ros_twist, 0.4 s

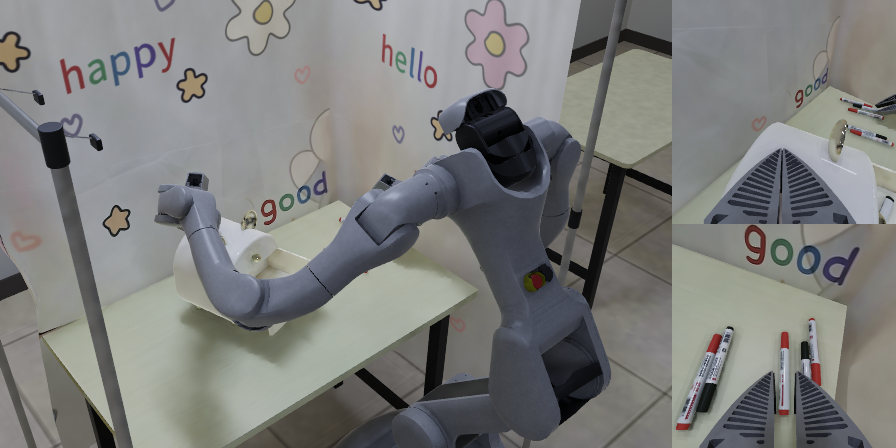R 546 -237 56, 59 11 -80, 35 -93 13, 26. L 621 242 251, 52 -55 -66, -73 -69 0, 0. Camera -794 1015 1332, 63 -53 -56, -64 -77 0

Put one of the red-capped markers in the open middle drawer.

right_twist: {linear: {x: 0.058, y: 0.009, z: -0.078}, angular: {x: 0.00, y: -0.01, z: -0.02}}
right_gripper: {position: 0.026}
left_twist: {linear: {x: 0.000, y: 0.000, z: 0.000}, angular: {x: 0.00, y: 0.00, z: 0.00}}
left_gripper: {position: 0.000}
